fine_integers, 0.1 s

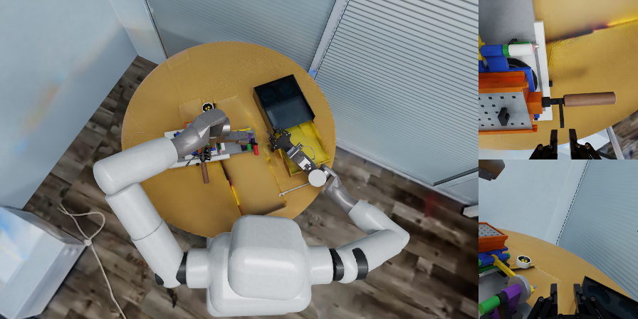R 502 -93 176, 76 65 2, 60 -72 35, 21. L 401 183 187, -5 24 -97, -99 -16 1, 14. Camera 38 52 1227, 31 -1 -95, -2 -100 0
50215,-9289,17570,-17600,-10280,-20502,2122,40091,18252,18658,-22643,19275,2870,1403

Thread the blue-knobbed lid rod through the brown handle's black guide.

48452,-11537,16918,-17990,-12219,-19147,2164,40294,18471,18778,-22556,19188,2853,1421
